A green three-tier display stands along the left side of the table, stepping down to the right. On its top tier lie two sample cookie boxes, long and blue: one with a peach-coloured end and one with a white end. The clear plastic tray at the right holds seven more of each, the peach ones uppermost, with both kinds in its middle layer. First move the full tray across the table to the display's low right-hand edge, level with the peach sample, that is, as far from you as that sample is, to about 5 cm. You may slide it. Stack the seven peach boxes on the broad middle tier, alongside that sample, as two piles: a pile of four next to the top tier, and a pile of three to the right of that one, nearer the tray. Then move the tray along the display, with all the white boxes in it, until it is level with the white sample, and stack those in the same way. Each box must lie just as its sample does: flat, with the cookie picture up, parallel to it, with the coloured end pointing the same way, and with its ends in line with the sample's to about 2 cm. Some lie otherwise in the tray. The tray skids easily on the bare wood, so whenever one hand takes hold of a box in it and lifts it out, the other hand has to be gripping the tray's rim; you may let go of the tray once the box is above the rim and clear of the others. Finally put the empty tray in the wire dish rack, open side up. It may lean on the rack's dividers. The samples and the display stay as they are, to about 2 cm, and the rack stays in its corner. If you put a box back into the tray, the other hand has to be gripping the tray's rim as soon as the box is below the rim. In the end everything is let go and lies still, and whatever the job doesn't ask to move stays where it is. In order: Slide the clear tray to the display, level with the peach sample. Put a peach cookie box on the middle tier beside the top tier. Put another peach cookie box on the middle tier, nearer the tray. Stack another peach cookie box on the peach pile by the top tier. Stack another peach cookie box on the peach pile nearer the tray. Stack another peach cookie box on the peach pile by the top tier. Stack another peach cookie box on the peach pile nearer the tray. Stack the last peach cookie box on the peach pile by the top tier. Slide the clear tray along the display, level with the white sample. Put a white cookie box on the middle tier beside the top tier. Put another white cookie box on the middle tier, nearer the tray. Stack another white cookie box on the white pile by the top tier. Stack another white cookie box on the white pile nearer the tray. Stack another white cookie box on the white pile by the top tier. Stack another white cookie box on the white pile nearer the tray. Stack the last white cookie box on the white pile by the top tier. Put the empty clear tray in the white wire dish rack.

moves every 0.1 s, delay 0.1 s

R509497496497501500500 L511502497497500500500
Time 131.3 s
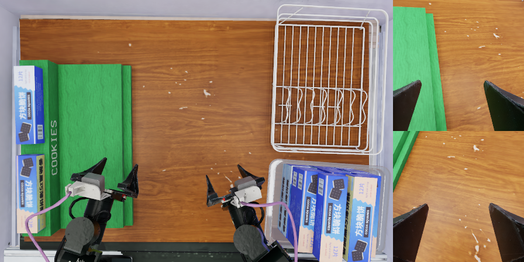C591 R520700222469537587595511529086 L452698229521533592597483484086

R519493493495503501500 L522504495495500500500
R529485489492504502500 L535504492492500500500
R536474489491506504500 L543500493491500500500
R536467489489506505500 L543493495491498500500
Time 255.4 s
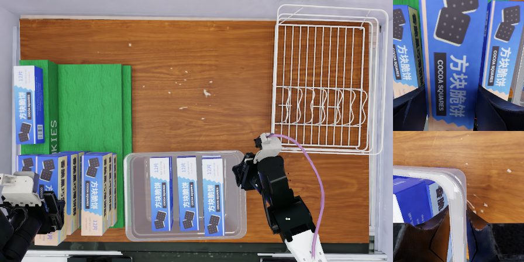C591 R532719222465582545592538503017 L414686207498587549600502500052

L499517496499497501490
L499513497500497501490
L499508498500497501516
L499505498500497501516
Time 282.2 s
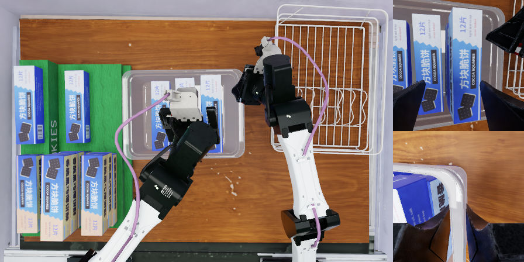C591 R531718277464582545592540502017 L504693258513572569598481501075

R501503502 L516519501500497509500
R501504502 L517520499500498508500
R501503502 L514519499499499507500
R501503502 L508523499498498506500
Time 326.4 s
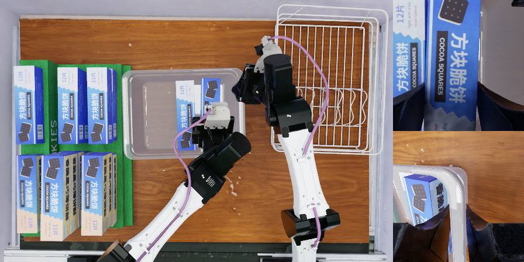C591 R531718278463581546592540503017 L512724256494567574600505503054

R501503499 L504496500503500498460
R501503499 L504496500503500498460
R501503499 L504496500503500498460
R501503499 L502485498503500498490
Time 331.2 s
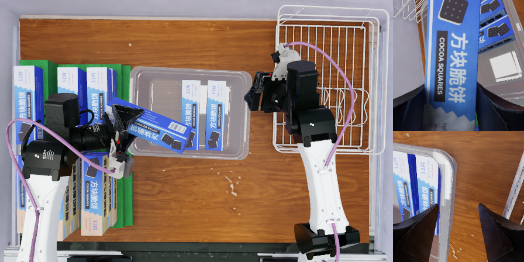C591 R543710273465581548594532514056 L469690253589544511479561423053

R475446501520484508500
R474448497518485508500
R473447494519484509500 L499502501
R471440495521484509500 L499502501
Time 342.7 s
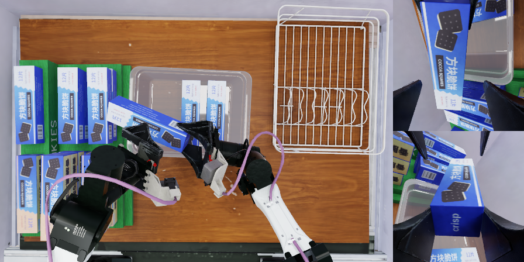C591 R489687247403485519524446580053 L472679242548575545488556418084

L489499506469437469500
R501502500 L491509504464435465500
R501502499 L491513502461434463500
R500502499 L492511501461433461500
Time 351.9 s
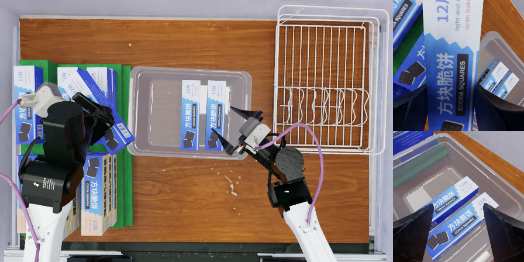C591 R521694259429520567569503572056 L439685260488581557580473554051

R532508522476520499500 L461509503492527509490
R530514521475520499500 L463516502490528510490
R530520521474520499500 L464518500488529511490
R529528520472521499500 L468517501488530511490
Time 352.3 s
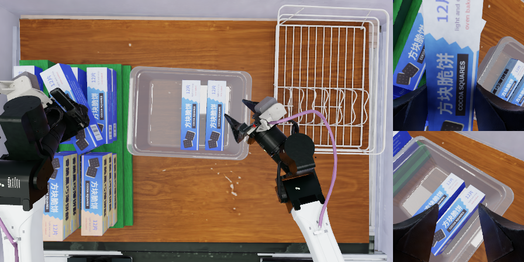C591 R528690266442531575581515557055 L426683262490581557591485538051

R529532518471521499500 L471516502488531510490
R528531515471521499500 L474520502488530510490
R527528513472520499500 L476526500487530510490
R526527511473521499500 L485535497488523506490
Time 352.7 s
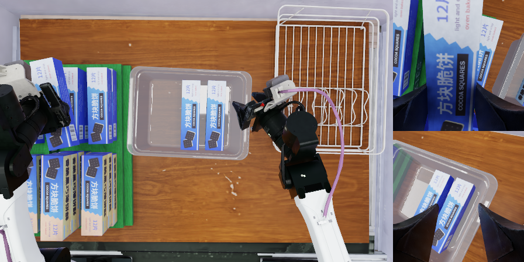C591 R534694271455548575589527536055 L416683264491583555599500516051

R525528508473521499500 L493539496490516502490
R520527503478516499500 L500533497493510498490
R518525504479515499500 L502521500496507497490
R516523505480513499500 L501501504502505496490
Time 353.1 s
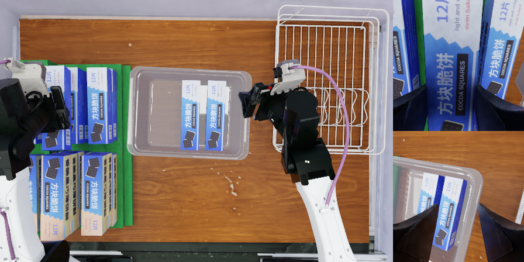C591 R538697273467562571593532515055 L414694262493589545600505505051

R515519509482513499500 L501495506504504496490
R512521506485510499500 L501496504503504496490
R510525500488508499500 L501496503503503496490
R507526499490505499500 L501496502502502496490
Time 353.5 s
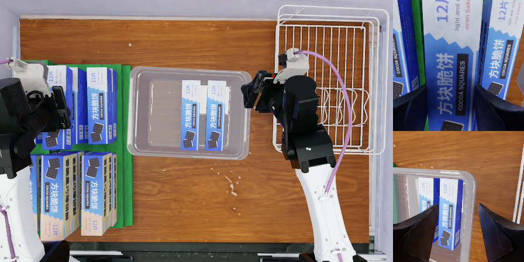C591 R540698276473569567594534502055 L414694263495588546600504503051

R505523502492504499500 L500497501502501497490
R503521505494503499500 L501498500
R503518504495502499500 L501498500
R503515502496501498500 L501498499
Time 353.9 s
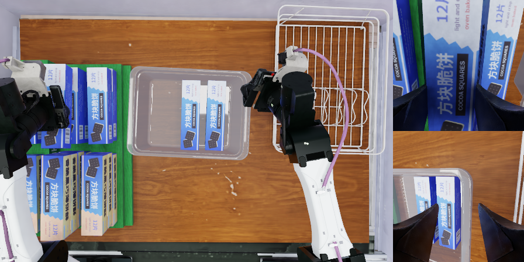C591 R540702277475573564594535497055 L414693263498588548600501502051

R502511501497501498500 L501499498
R502509502 L500501498
R502509502 L500502498
R501510502 L500503498
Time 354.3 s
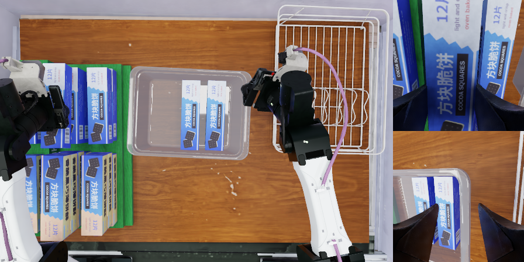C591 R540702277476573564594534496055 L414692263498587549600501502051

R501509501 L500503499
R501507500
R501504499
hold
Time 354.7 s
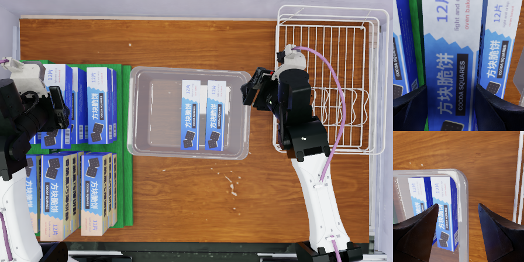C591 R540705277477575562594533495055 L414693263498588548600501502051

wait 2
R497507501501499500491 L499503507502499501490
R495514503501499500491 L498506514504499501490
R491524503501499500493 L499513514504498501490
R489532503 L498519511504498500490
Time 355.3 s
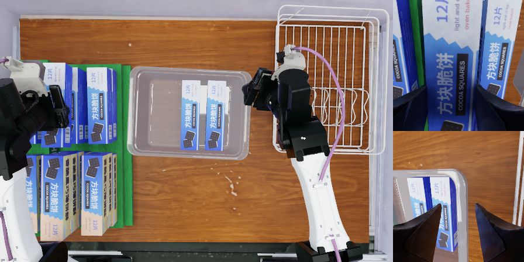C591 R541707277477575562594533495047 L414694265498587550600501502051

R489534502 L499519506
R487532501 L499511504503499500490
R487525501 L499497506506499501517
R488518502 L499494506505498501517
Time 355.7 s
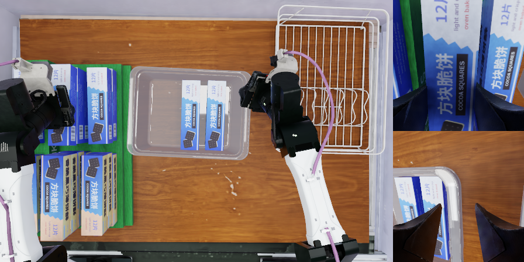C591 R539716276477576560595532495047 L415701265498587549600501502051

R491510504503501502500 L499485500504498501517
R494505504502501502500 L500477495
R495503503 L503468496
R495504502 L506459499
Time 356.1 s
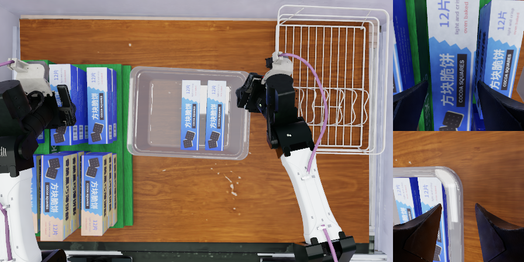C591 R538718276477575562595532496047 L414695265497585553600502502067

R495504502 L520467501500499501500
R496504502 L535494500495500501500
R496504501 L549530493487501500500
R496504500 L553538494487501501500
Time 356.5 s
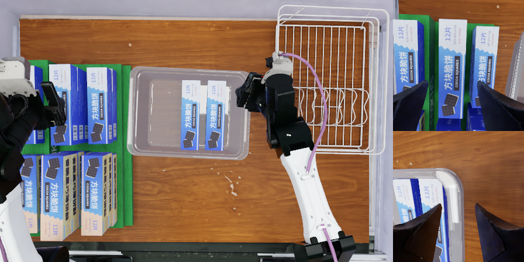C591 R537718277477575562594533495047 L421678267496579562600503502067

R498503499 L549535496490499501500
R499503499 L544532497493497502500
R500502499 L542526500496497502500
R501502499 L542521501498497502500
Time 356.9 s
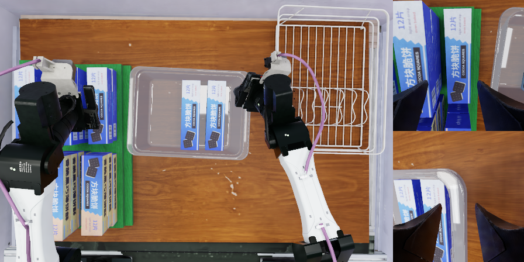C591 R537719277477574562594534495047 L436687265497584555600505499067

L543517502500497502500
L543518502500497501500
L542523502499497501500
L542525502498497501500
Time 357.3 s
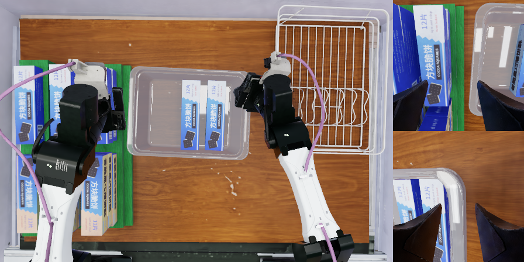C591 R537719277477575562594533495047 L450689264497583556600505498067

L542528502498497501500
L543533503497497502500
L544539504496497502500
L544544504495497502500
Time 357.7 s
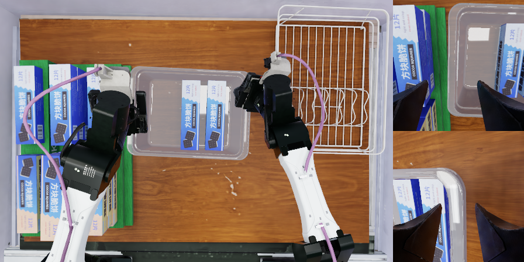C591 R537719277477575562594533495047 L462690263498581558600505497067

L544543505495497502500
L543538505497497501500
L543534506499497501500
L543535504498497501500
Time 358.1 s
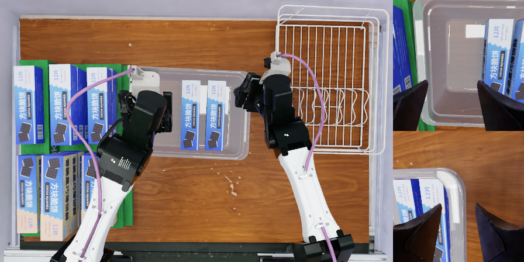C591 R537719277477575562594533495047 L475698263498583556600505496067

L542538505498497500500
L542542505498497500500
R500499500500500500460 L538548502497498501500
R500499500500500500460 L535546504498498501500
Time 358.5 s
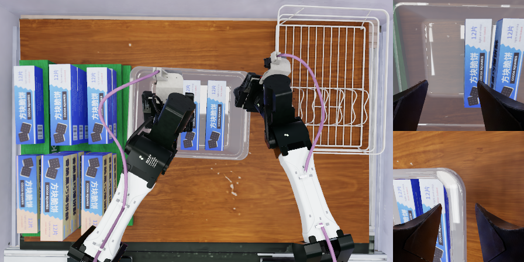C591 R537719277477575562594533495035 L488705263500583556600503496067

R500499500500500500465 L527538505
R501499500500500500483 L521536504
R500499500500500500483 L515535503
R500499500500500500483 L513535503500498501500
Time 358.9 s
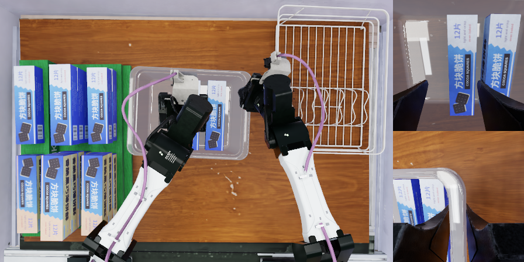C591 R537719277476575562594534495017 L495710264502582557600501496067

L511539500498498502500
L509535498498499503500
L507527498
L505527498
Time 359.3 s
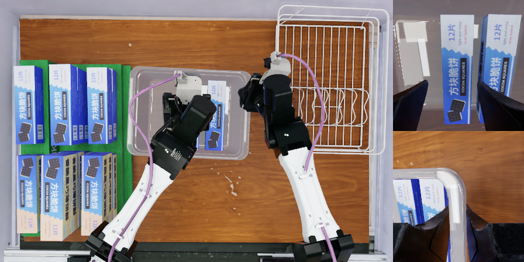C591 R537719277476575562594534495017 L497716264502582557600501496067

L502527495498498503500
L501523496499498502500
L502519496
L502514496
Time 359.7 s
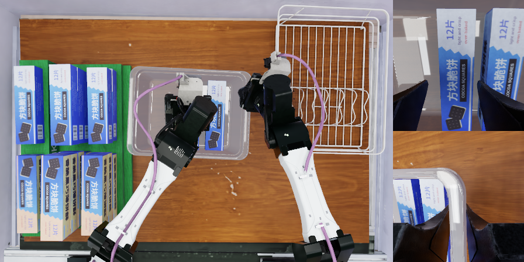C591 R537719277476575562594534495017 L496723263500584555600502496067

L503505498
L503499499
L503496499
L502496498
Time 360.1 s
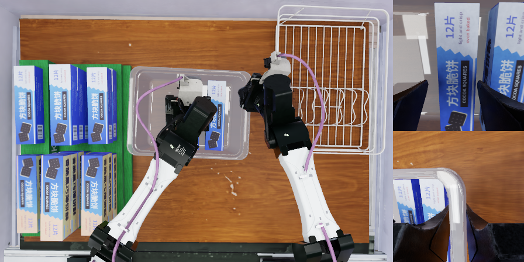C591 R537719277476575562594534495017 L496725263500584555600502496067

L502497497
L501498497
L501500497
L499501498
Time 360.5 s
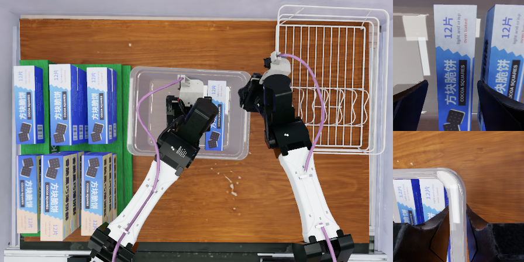C591 R537719277476575562594534495017 L497724263500583556600502497067

L498502499
L498501500
hold
hold
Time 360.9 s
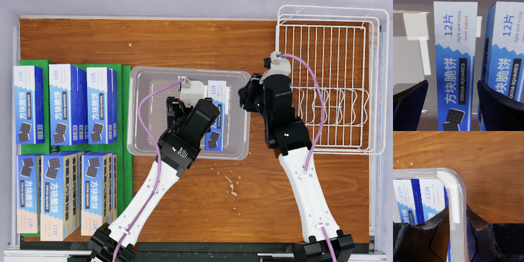C591 R537719277476575562594534495017 L497725262499583556600503498067

hold
L502508501
L505517501
L505526499
L504533497
L503531496
L503523498
